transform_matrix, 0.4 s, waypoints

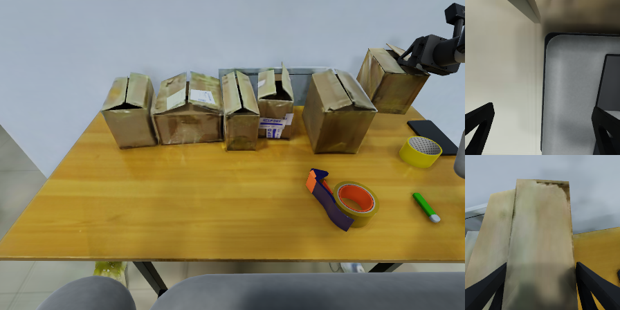R 690 -439 226, 82 8 -56, -7 -97 -24, 59. L 172 239 -340, 15 1 -99, 1 -100 0, 89. Base. Camera 63 58 481, 72 -1 -69, -1 -100 0
right matrix: 0.564 -0.072 0.822 0.690 -0.239 -0.968 0.079 -0.439 0.790 -0.241 -0.563 0.226; gripper: 0.059
left matrix: 0.988 0.008 0.151 0.172 0.007 -1.000 0.006 0.239 0.151 -0.005 -0.988 -0.340; gripper: 0.089
base: 0.000 0.000 0.000

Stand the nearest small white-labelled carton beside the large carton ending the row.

right matrix: 0.569 -0.079 0.818 0.687 -0.236 -0.969 0.071 -0.447 0.787 -0.233 -0.570 0.182; gripper: 0.054
left matrix: 0.988 0.008 0.151 0.172 0.008 -1.000 0.006 0.239 0.151 -0.005 -0.988 -0.340
